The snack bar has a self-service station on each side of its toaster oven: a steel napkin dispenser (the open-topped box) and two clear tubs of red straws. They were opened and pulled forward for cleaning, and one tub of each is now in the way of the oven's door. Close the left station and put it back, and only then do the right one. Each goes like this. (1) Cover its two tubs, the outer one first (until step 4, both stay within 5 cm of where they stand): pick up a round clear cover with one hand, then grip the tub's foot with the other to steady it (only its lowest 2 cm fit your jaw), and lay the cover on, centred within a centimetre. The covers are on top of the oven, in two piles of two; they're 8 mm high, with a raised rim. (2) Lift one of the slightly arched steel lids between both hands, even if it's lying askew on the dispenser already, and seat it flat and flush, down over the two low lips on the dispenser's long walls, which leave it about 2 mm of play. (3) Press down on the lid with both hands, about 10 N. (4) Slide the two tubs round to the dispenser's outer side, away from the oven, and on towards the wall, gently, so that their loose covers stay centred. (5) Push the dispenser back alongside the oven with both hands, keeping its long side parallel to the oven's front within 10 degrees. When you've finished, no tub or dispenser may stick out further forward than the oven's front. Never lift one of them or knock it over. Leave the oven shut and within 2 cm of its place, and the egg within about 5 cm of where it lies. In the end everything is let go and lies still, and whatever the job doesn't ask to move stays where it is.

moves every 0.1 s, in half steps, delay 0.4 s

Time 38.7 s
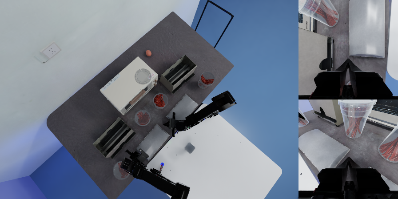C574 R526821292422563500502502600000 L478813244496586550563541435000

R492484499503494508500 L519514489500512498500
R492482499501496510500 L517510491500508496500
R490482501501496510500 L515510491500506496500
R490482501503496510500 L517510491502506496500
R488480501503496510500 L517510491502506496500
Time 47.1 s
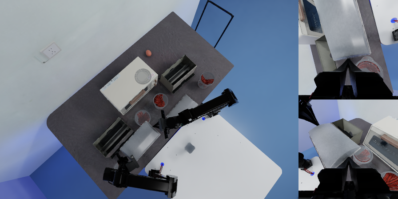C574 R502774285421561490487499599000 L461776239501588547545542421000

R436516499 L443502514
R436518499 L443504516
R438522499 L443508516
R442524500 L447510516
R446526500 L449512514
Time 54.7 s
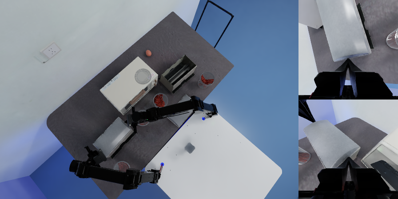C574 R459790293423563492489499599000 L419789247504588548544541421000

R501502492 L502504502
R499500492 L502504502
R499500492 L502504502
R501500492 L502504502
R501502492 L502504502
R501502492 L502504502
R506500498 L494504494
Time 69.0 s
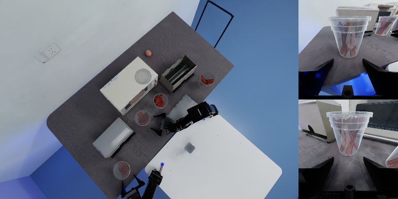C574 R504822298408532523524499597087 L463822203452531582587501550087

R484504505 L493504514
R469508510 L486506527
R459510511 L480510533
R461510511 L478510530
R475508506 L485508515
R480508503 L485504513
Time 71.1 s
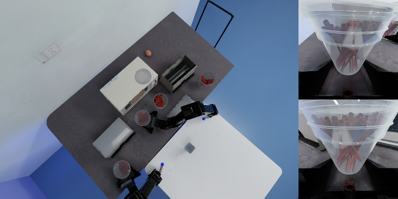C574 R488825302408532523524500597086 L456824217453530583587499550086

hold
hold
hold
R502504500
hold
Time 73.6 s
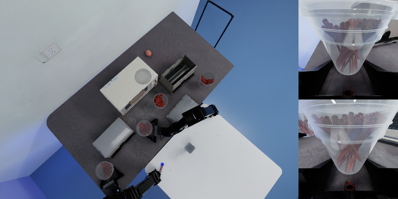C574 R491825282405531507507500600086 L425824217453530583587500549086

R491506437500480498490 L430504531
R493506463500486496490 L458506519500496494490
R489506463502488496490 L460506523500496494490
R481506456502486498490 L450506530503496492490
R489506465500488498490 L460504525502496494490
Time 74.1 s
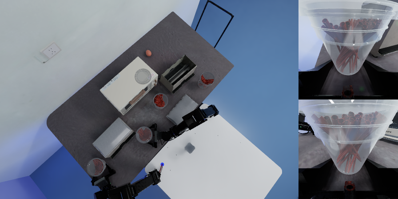C574 R490825271405531497497500600086 L410824222454530583588501548086

R487506465500488498490 L460506527502496494490
R477506458500486498490 L451506533502496494490
R485506465502488498490 L464506529
R484506467502488498490 L464506531502494496490
R477506460500486498490 L453506537504494494490
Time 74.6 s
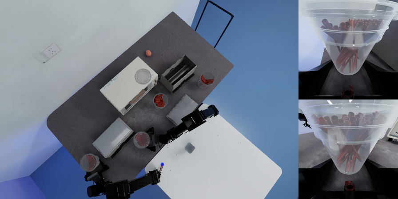C574 R486825265405531491490500600086 L401824227452531582587501550086

R484506469500488498490 L462504529502496496490
R484506469502488498490 L464506531502494494490
R475506462502488498490 L455508537504494494490
R482506469500490498490 L465506534502496496490
R482506469500488498490 L465508536502494494490
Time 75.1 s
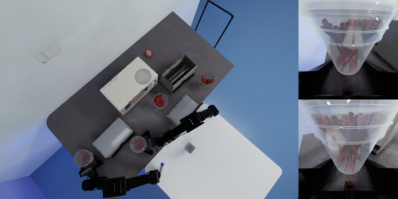C574 R480825257407532482481500598086 L389824236450532580585502552086

R475506462500486500490 L455508541502492494490
R482506469500488500490 L466508532502494494490
R482506473502490498490 L467508538504496494490
R474506466502488498490 L457508541504494494490
R482506473500490498490 L468508532502494494490
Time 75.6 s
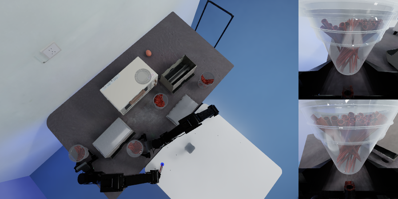C574 R474825249409532475473500596086 L379824243445532577582502557086

R482506473500490500490 L469508538502494494490
R474506466500488500490 L457508543502492494490
R482506475500490498490 L468508532502494496490
R482506475502490498490 L473510538504496494490
R474506466502490500490 L461510543504494494490
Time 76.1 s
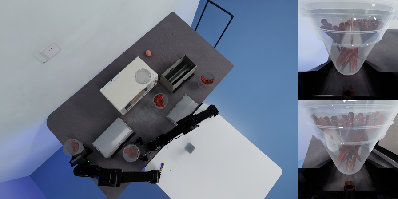C574 R469825243411532468467500594086 L370824252443532575580502560086

R473506462500488500490 L450510548502490494490
R476506466500488498490 L458510551502492494490
R486506475500490498490 L473512534502494494490
R488508479500492498490 L478512524502496494490
R487506481500494500490 L478512520502496494490
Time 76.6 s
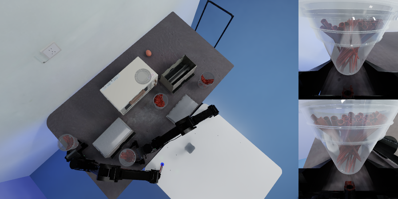C574 R462825236413532461459500591086 L359823262437532571576502565086

R489506483502494500490 L482512523502496494490
R491506485502494500490 L486512521502496496490
R497508490 L493512514
R497508492 L495512512
R495506492500496500490 L493512512
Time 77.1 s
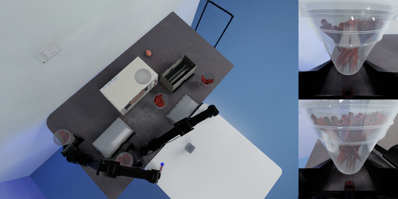C574 R459825231416532457454500589086 L353824268435532568573502569086

R495506492 L491512513
R495506492 L491512513502498494490
R495506492500496500490 L493514514502498494490
R496508494 L497512512
R498508496500498500514 L501512508502500496514
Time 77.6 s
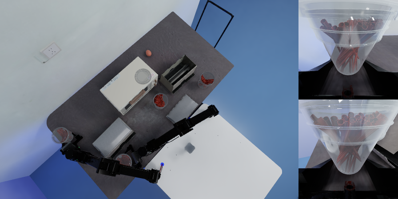C574 R457825229417532454452500588086 L349824271433532567572502570086

R500506498 L502514504
R500508498 L502514502
L502512502
R496492498 L504510502
R496492498 L504508502
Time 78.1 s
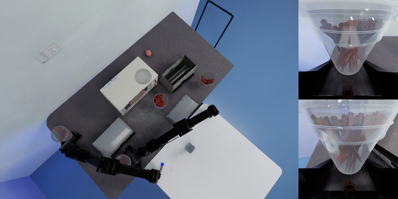C574 R456826228418533453451500587087 L348824273433533566571502571087

R498492498 L502504504
R498494498 L502502502
R498496498
hold
hold
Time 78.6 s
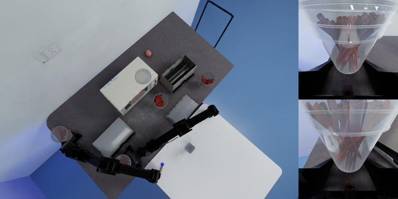C574 R456827228418533453451500587087 L348825273433533566570500571087

hold
hold
R514500507 L511500491
R527500516 L522500480
R542494525 L531492462
R554490530 L538488449
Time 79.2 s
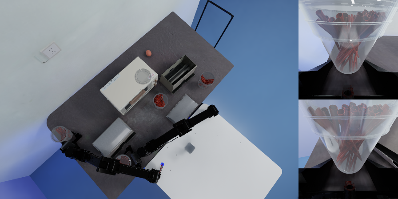C574 R456826228418532453451500587087 L349825273433533567571500571087

R558482532 L542482445
R560476534 L544474445
R538472529504502504500 L546466449500504502500
R520474524509504509500 L546464447498508502500
R511480519512504507500 L540468453496510502500
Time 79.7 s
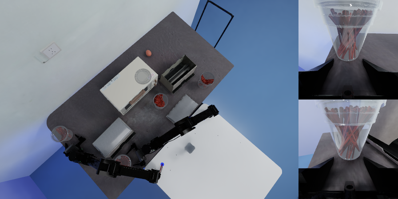C574 R467826234418534453450500587087 L358826264434534567571498571087

R505486516514504507483 L544478451494512500500
R501486516515504509483 L552484452492514497500
R499486518517506509490 L556486446492514495500
R499490514514504507500 L535488464494510498500
R497488514514504507482 L537492465494510500500
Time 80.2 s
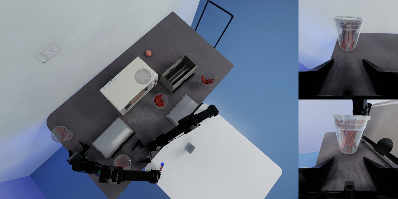C574 R473821238416532456451493587081 L369820253438535570574498567087

R497488514518504507482 L549494460492512499500
R495486516520506507489 L558492448492514497500
R497490512516506505500 L539490459494510500500
R495490514516506505482 L545496465496510500500
R493486514518506507482 L553496460494512500500
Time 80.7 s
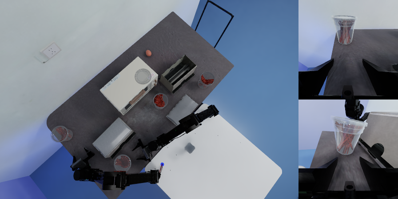C574 R472819241413532461454480587055 L380818243446541573580498560087

R491484515520506507489 L560494450494514498500
R495486512516504505500 L543494463496510500500
R497488514516504505482 L549498467498510500500
R495488516518506505482 L557498464498510500500
R493486518521506508490 L564496453496510500500
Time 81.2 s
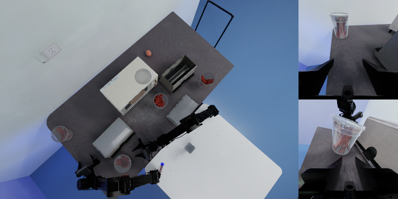C574 R471817243410532469459466584036 L391817231452544576584500554087

R495488512516504505500 L547496467498508500500
R495488514516504505482 L550498472500508500500
R497488516518506503482 L561500466500508502500
R495484518520508505493 L569500459500508502500
R497486514516506503500 L550496474500506502500
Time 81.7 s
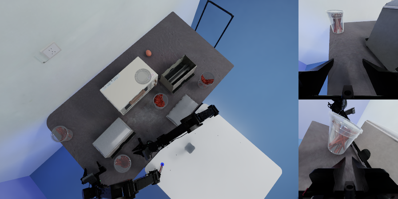C574 R470815246408531475462454580018 L401817223456546577587500550087

R497488514516504503500 L552496478
R497488516518504503500 L562496475
R495486520520506503500 L573500465504504500500
R495488516516506503500 L552498478
R497488516516506503500 L555496484504504502500
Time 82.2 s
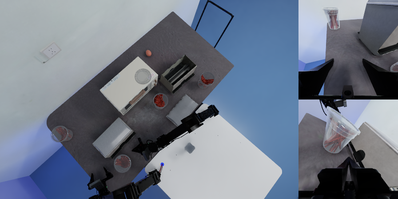C574 R469813248407531482466442574000 L414818215459547578589502546087

R497488518518506503500 L567498485504504502500
R497486518520506503500 L578498478506502500500
R497488514514504503500 L553494488
R499488514516506501500 L557494494506504502500
R499488518518506501500 L571496495506504502500
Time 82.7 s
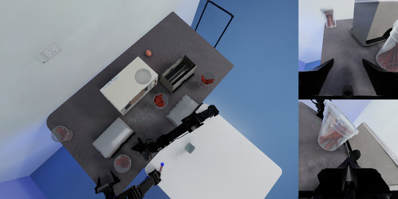C574 R468811251405530489470431566000 L428820207460546579589502545087

R499486520520506501500 L585498492508504499500
R497488514514504501500 L560496498506504498500
R497490516516506501500 L559494510506506500500
R497488520520508501500 L569494517508506501500
R498490522520508499500 L579494518508504499500
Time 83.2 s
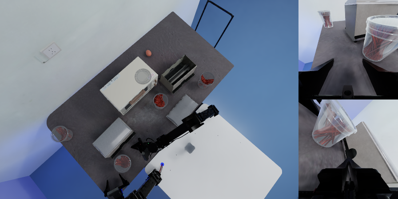C574 R468810254405530496473422557000 L442820203459542581590502544087

R499492514514504499500 L555494514506504498500
R499492512514504499500 L543496515506504498500
R499490514516506501500 L541498517508504499500
R499492516514506501500 L543498519510504497500
R499494514512504501500 L535494517508504499500
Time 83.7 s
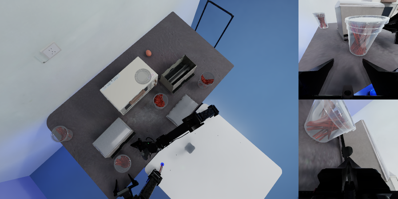C574 R467809257405530503475415547000 L456820205460538583590502543087

R499494510510504501500 L529492516506504498500
R499494510506504500500 L523492514506502496500
R499496510508504501500 L513494515506502496500
R499496512512504499500 L505496516506502496500
R499496514516506499500 L501496518
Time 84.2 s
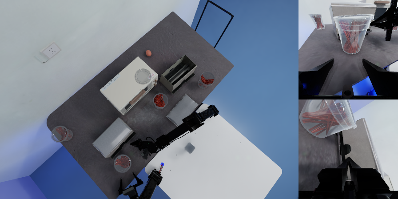C574 R467807259405529508477411539000 L462822207461536585591503541087

R499498514516506499500 L499496518504500496500
R499500512512506499500 L499494516504498496500
R499500508506504498500 L501492510504498496500
R502498504 L502490506504498496500
L504490506506500496500
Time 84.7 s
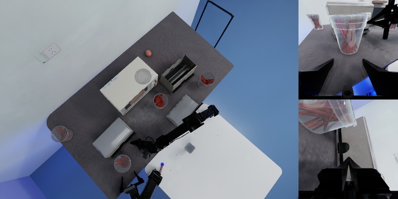C574 R467807261405527513478408531000 L463823210462535586592503540087

L504490506506500496500
L506488506506500496500
L505488508506498496500
L504490506
L502494502
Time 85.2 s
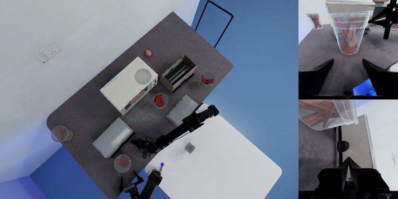C574 R467807262405528515477407528000 L463824210461535585592503540087

hold
hold
hold
hold
L493502518
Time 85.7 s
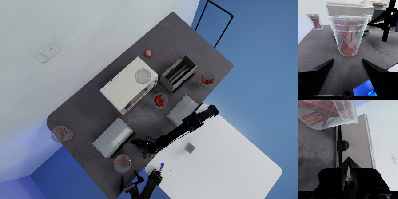C574 R467807262405528516478407528000 L463822211462534586591500541087

L486506533
L479510541
L475510536
L482506521
L483504517
L484504521
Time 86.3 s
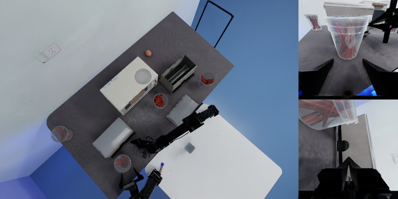C574 R467807262405528516478407529000 L462823217462534586592501540087

L484504523
L487502511
L489502507
L489502509
L489502513
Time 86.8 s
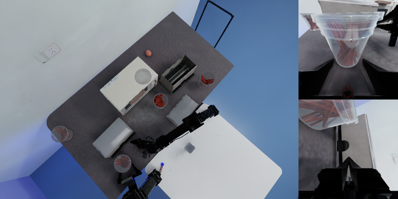C574 R467807262405528516477407529000 L459823222462534586592500540087

L487502513
L487500511
L487500507
L490500503500500502491
L492500499500500502491
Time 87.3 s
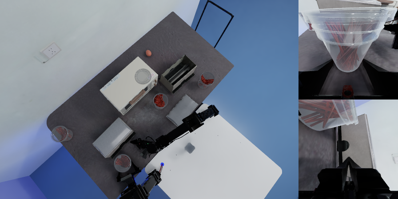C574 R467807262405528516477407529000 L458824226462534586591500540087

L494500498500500502492
L496500500500500502493
L498500500500500502493
hold
L496500500
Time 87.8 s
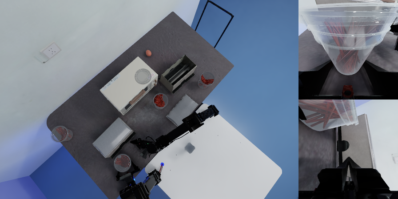C574 R467807262405528516477407529000 L456824227462534586591500540085

hold
hold
hold
hold
L500502500
L500506500
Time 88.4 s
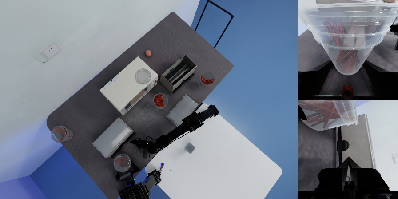C574 R467807262405528516477407529000 L456824227462534586591500541085

L487506487500498500490
L474506476498496500490
L462506465496494498490
L455504461496492498490
L449506460496492496490
L445506460498492498490
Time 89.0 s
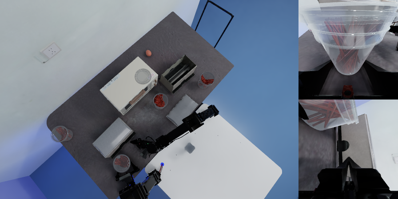C574 R467807262405528516477407529000 L453824225460532586591500542085

L440504468498494498490
L440504475
L435504489
L434504501
L431504511
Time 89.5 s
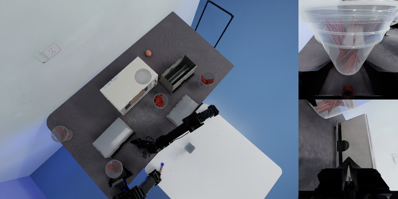C574 R467807262405528516477407529000 L440824216455533583588501548085

L431504517
L430504525500500496490
L430504529
L433504535
L433504537498500498490
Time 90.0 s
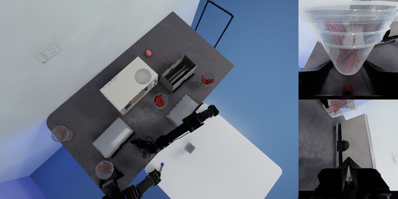C574 R467807262405528516477407529000 L425824218456534583588500547085

L433504541
L437504541
L458504525
L458504527
L449504536
